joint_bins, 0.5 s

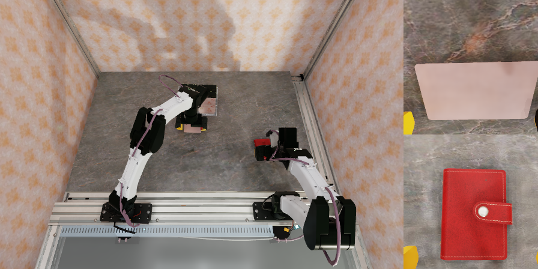R joints 0 59 27 -28 -3 -6, 244 -295 69, 50 6 -86, 11 -99 0, 92. L joints -29 138 117 -68 0 -30, 390 49 21, -1 1 -100, -5 -100 -1, 93. Camera -160 1 943, 49 0 -87, -1 -100 0

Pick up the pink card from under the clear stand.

132 160 126 163 131 132 255 128 128 120 136 128 129 255
